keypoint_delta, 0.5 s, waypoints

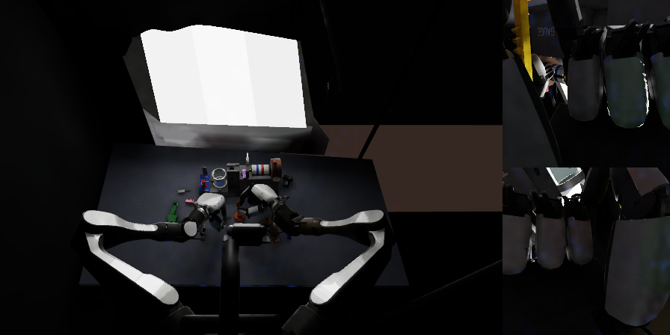R -26 1047 536, -96 21 -17, 19 6 -98, 7, tips 30 89 67, 32 55 71, 19 75 5, 35 73 -7, 50 72 -24. L -91 1100 510, 76 64 -5, 5 1 100, 27, tips 38 -105 66, 38 -52 68, 19 -76 8, 34 -73 -5, 46 -74 -24. Camera 1137, 1 82 57, 100 -2 0

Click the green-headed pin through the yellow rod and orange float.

R503504500502505491500503505t500501500i500499500 L506506497502500503499500490m500500500
